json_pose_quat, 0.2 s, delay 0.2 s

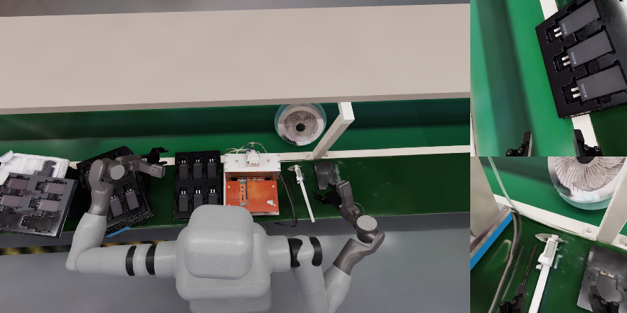R 260 -429 139, 74 34 -58, 40 -91 -2, 70. L 435 259 155, 39 -57 -72, -79 20 -58, 47. Camera -16 -31 1289, 36 -2 -93, -5 -100 0
{"right": {"position": [0.260, -0.429, 0.139], "rotation": [0.102, -0.872, -0.180, -0.444], "gripper": 0.070}, "left": {"position": [0.435, 0.259, 0.155], "rotation": [0.009, -0.512, 0.774, -0.372], "gripper": 0.047}}

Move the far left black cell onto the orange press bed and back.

{"left": {"position": [0.430, 0.244, 0.135], "rotation": [0.028, -0.410, 0.863, -0.293]}}
